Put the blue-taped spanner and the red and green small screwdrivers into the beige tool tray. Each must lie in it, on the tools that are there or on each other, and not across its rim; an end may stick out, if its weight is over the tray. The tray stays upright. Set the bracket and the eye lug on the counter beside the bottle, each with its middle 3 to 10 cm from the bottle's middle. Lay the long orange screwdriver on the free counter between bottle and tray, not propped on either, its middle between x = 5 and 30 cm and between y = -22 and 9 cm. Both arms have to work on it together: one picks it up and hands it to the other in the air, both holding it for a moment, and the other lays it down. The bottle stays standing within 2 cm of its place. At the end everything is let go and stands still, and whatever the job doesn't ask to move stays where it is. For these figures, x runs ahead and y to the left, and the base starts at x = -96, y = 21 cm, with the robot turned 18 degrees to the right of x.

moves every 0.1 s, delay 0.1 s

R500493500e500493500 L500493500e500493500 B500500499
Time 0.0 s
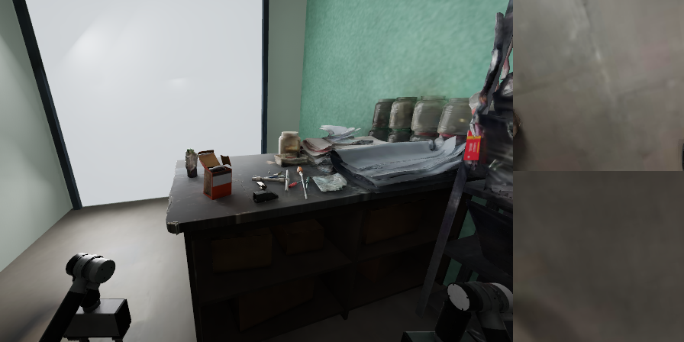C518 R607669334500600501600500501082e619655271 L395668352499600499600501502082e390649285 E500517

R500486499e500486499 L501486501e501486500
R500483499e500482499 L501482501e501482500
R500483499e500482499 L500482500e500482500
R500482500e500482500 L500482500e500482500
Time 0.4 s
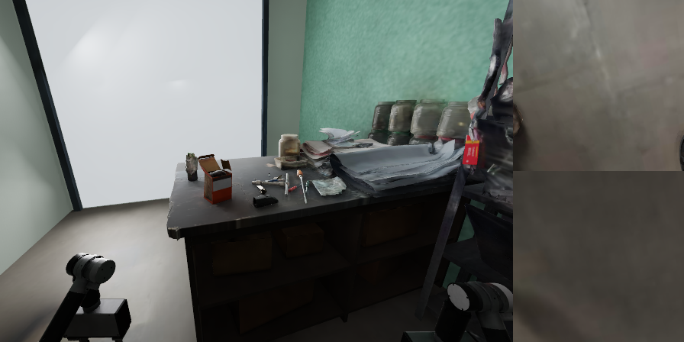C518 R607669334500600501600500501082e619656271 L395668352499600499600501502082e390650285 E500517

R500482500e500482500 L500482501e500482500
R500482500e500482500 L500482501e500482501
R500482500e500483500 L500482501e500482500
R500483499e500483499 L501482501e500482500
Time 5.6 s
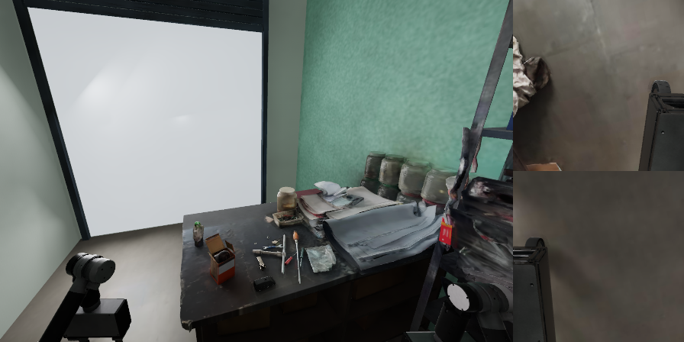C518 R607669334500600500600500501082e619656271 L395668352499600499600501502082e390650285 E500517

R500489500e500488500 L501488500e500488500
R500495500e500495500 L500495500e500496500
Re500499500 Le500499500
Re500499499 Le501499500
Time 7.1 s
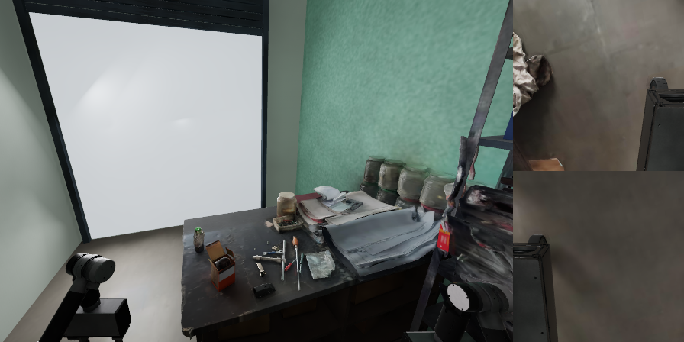C518 R607669334500600500600500501082e619656271 L395668352499600499600501502082e390650286 E500517

R500482500e500482500 L500482500e500482500
R500482500e500482500 L500482500e500482500
R500482500e500482500 L500482500e500482500
R500483500e500482500 L500483500e500482500
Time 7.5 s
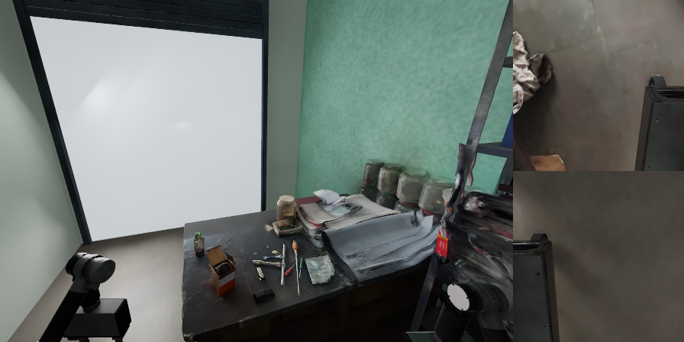C518 R607669334500600500600500501082e619656271 L395668352499600499600501502082e390650286 E500517

R500484500e500483500 L500484500e500483500
R500490500e500490500 L500490500e500490500
R500496500e500497500 L500496500e500497500
Re500500500 Le500500500
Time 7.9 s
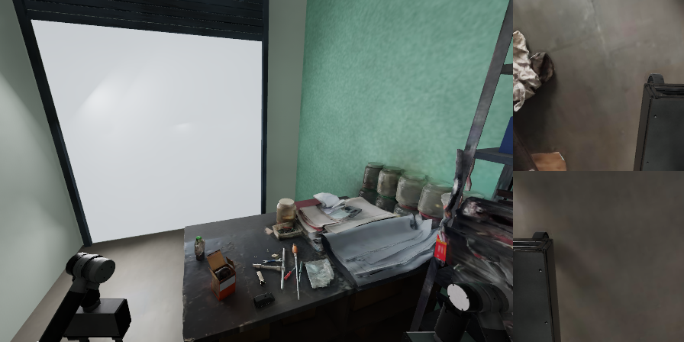C518 R607669334500600500600500501082e619656271 L395667352499600499600501502082e390650286 E500518

Re500500500 Le500500500
Re500500500 Le500500500
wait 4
E500673
E500673
E500629
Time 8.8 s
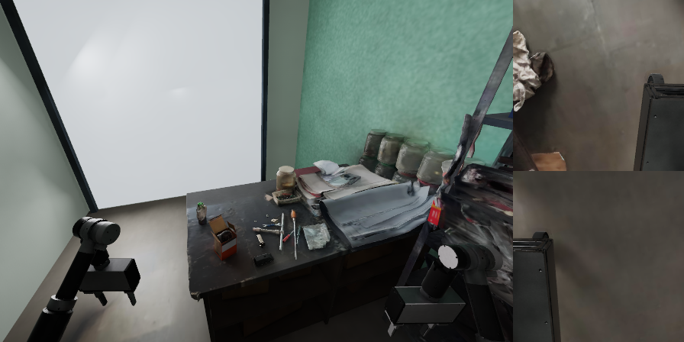C533 R607665331500600500600500501082e619651268 L395663349499600499600501502082e390645282 E500529

E500559
E500513
hold
hold
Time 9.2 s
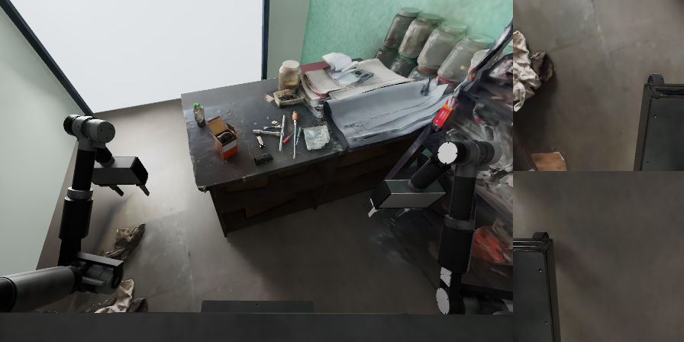C552 R607658329500600500600500502082e619645266 L395657347499600499600501502082e390639280 E500551

R494494508503500500500 L503494504502500500500
R489487515506500500500 L505489508504500500500
R479476528511500500500 L508479514507500500500
R471468539515500500500 L511471519510500500500
R467464543517500501500 L515464525512501500500
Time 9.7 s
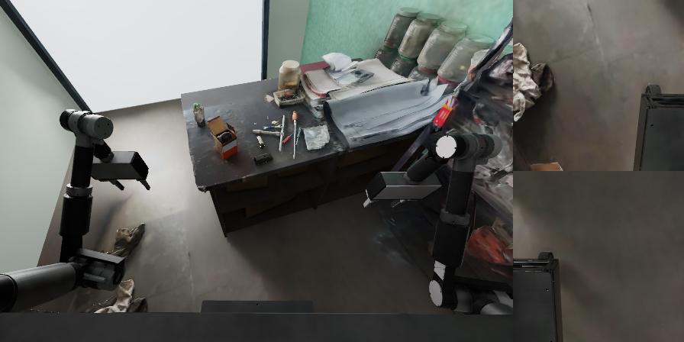C552 R601651337501599512600499501082e615644271 L397651351499600507600501502082e391637283 E500551

R466462544518500501500 L516460528513501500500
R466462545518500500500 L516459528514501499500
R465462545518500500500 L516460527514501499500e516489517
R466463542517500500500 L514464524512500500500e516489515
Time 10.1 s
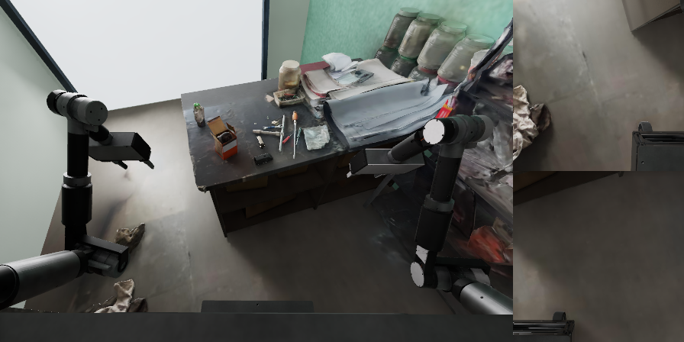C552 R585634359501591541600499500082e605639281 L404633364499596528600500501082e395632290 E500551

R468464540516500500500 L514468521510500500500
R473470534513500500500 L511475517509500500500
R478476527510500500500 L508480514507501500500
R485484518507500500500e498494508 L506486509504501500500
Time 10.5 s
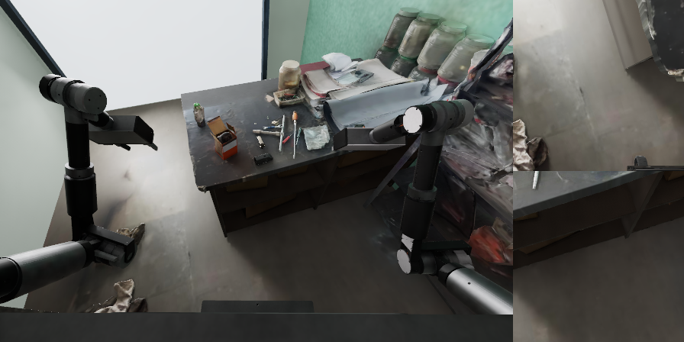C552 R574621374501581559600499500082e599636287 L409622371500591541600500501082e399629295 E500551

R491489512505500500500e501496505 L504490506503500500500
R496495506 L502495503e508499501
Le507500500
hold
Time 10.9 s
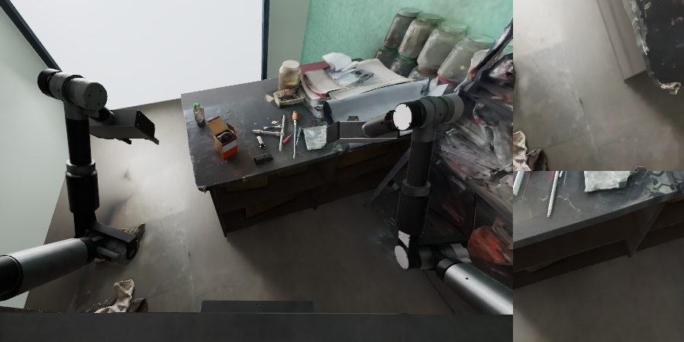C552 R571619376501578562600499500082e598635289 L410619373500590543600500500082e401628296 E500551

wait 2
B504498501
B509495503
B513493504
B516491505
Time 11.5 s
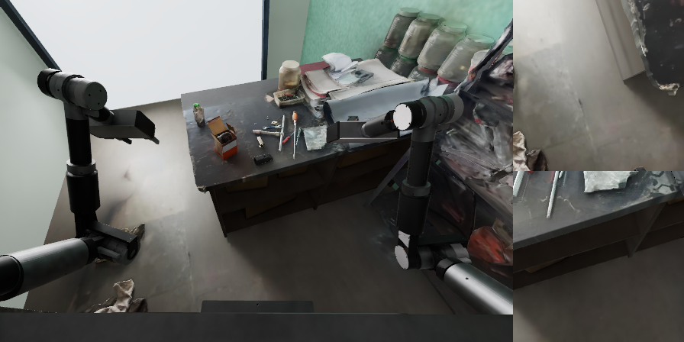C552 R571619376501578562600499500082e598635289 L410619373500590543600500500082e401628296 E500551

B517490505
B517490505
B517490506
B517490506
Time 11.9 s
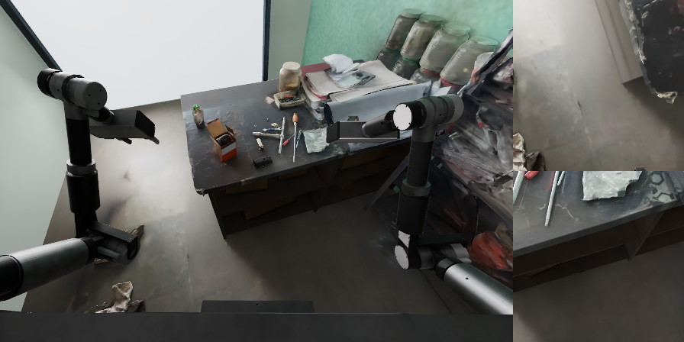C552 R571619376501578562600499500082e598635289 L410619373500590543600500500082e401628296 E500551

B517491506
B517491506
B517491506
B517490505
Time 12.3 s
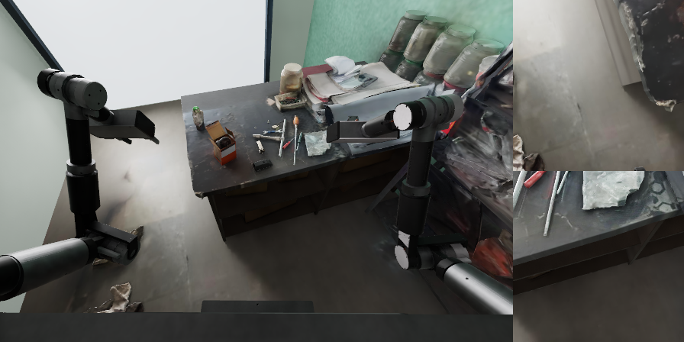C552 R571619376501578562600499500082e598635289 L410619373500590543600500500082e401628296 E500551

B517490505
B518490505
B518490506
B518490506
